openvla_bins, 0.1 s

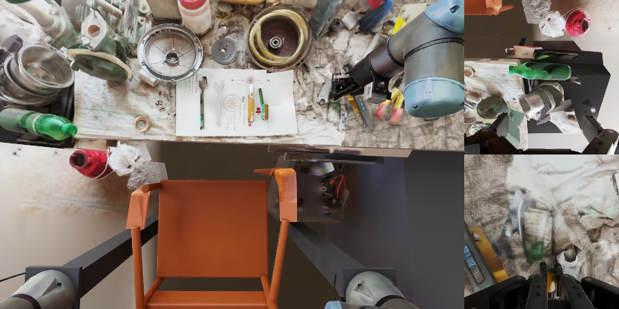R 325 -189 621, -15 13 98, -98 -16 -13, 11. L -600 18 213, -1 -38 92, -100 -2 -2, 87. Camera 625, 0 -8 -100

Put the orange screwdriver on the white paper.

128 127 121 127 128 128 1 128 128 128 128 128 128 255
